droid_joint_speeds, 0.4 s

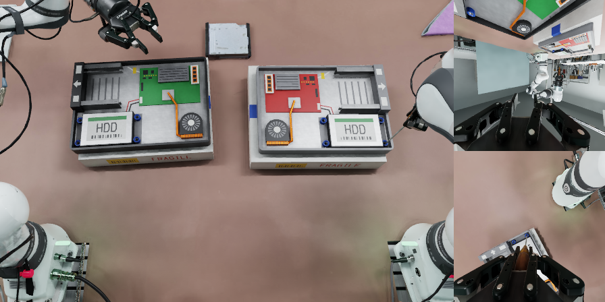R joints -4 -49 24 -163 19 115 122, 283 -422 256, 0 -1 -100, -90 44 -1, 24. L joints 31 51 -54 -93 -36 83 -61, 455 203 328, -71 -71 -4, 71 -71 -1, 40. Camera -95 19 1042, 35 0 -94, 0 -100 0

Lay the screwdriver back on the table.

[0.01, 0.01, 0.00, -0.03, 0.01, 0.03, 0.00, 1.00, 0.00, 0.00, 0.00, 0.00, 0.00, 0.00, 0.00, 0.55]
